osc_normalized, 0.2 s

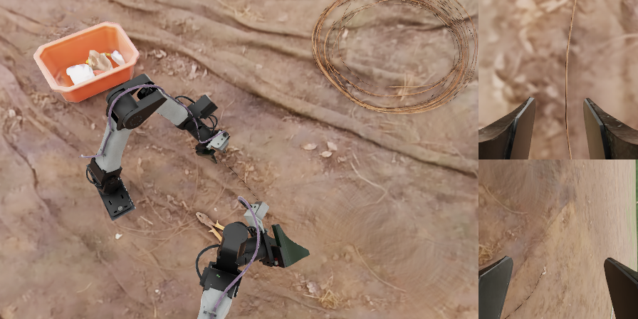R 364 -167 333, 95 -13 -29, 21 -40 89, 87. L 368 258 49, 32 -71 -62, -90 -43 2, 46. Camera 161 -242 1381, 18 32 -93, 87 -50 0

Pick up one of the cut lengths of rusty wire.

[0.000, 0.000, 0.000, 0.000, 0.000, 0.000, -1.00, -0.008, -0.022, -0.021, 0.000, 0.000, 0.000, -0.02]
